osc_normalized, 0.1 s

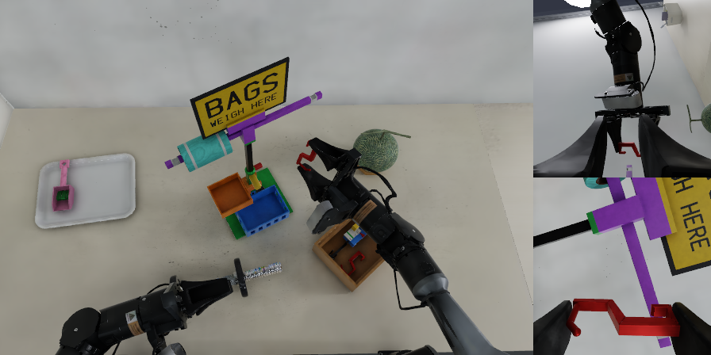R 362 -99 364, 78 63 -3, 21 -22 95, 68. L 126 62 356, 28 -96 7, 11 -4 -99, 23. Camera -2 -7 1046, 43 -1 -90, -2 -100 0

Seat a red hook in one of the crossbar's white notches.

[0.042, -0.021, 0.008, -0.039, -0.033, -0.026, 0.48, 0.000, 0.000, 0.000, 0.000, 0.000, 0.000, 0.54]
